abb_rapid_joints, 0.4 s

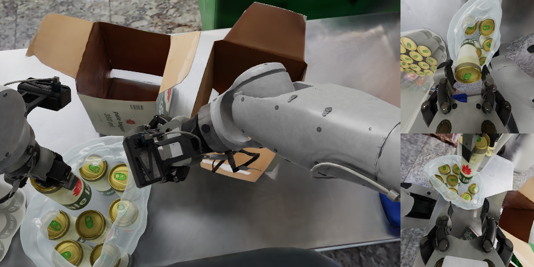R joints 64 -88 -65 -101 4 -33 -33, 380 85 283, -5 81 -58, 95 22 23, 66. L joints 98 69 -107 -106 -66 0 -64, 364 220 302, 0 -1 -100, -36 -93 1, 61. Camera 180 7 912, 35 -4 -94, -12 -99 0
T_ROB_R: MoveAbsJ [63.7,-88.3,-65.1,-100.6,4.1,-33.5,-32.6], vmax, fine, tool0;
T_ROB_R: g_MoveTo 66.4;
T_ROB_L: MoveAbsJ [97.6,68.8,-107.5,-106.1,-66.0,0.3,-64.5], vmax, fine, tool0;
T_ROB_L: g_MoveTo 61.2;

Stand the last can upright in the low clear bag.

T_ROB_R: MoveAbsJ [62.6,-87.3,-65.5,-95.5,-3.7,-38.2,-32.8], vmax, fine, tool0;
T_ROB_R: g_MoveTo 65.5;
T_ROB_L: MoveAbsJ [100.0,69.1,-107.0,-107.5,-64.9,0.9,-61.0], vmax, fine, tool0;
T_ROB_L: g_MoveTo 32.7;
